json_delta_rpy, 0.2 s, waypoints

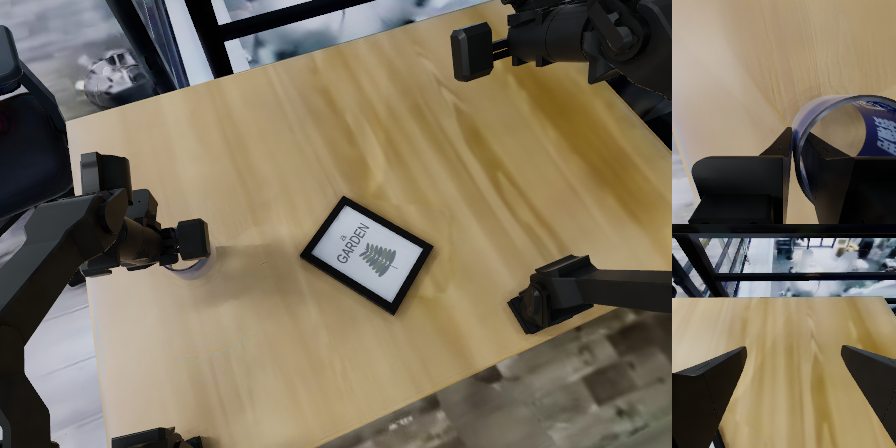R 355 -316 294, 77 -3 -63, -2 -100 3, 86. L 321 253 63, 22 -4 -98, -20 -98 -1, 5. Camera 2 63 676, 39 -16 -91, -37 -93 0

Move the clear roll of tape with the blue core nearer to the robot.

{"right": {"position": {"x": 0.1, "y": 0.0, "z": 0.1}}, "left": {"position": {"x": -53.2, "y": -17.0, "z": 0.7}, "rotation": {"roll": 0.0, "pitch": 0.0, "yaw": -6.0}, "grip": 0.00}}
